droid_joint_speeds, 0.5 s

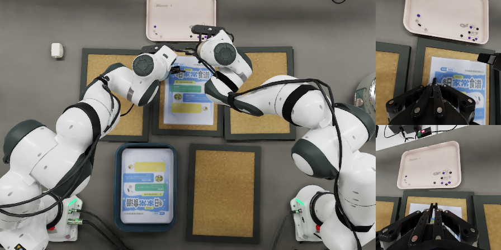R joints 31 45 6 -93 -18 161 53, 624 -42 72, 34 22 -92, 1 -97 -23, 9. L joints -46 41 7 -105 -13 161 -35, 551 75 27, 21 -17 -96, 7 -98 19, 0. Camera 209 -1 1267, 9 0 -100, 0 -100 0

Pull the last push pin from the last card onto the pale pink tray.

[-0.08, 0.30, 0.03, 0.43, 0.01, 0.03, -0.14, 1.00, 0.00, 0.00, 0.00, 0.00, 0.00, 0.00, 0.00, 1.00]
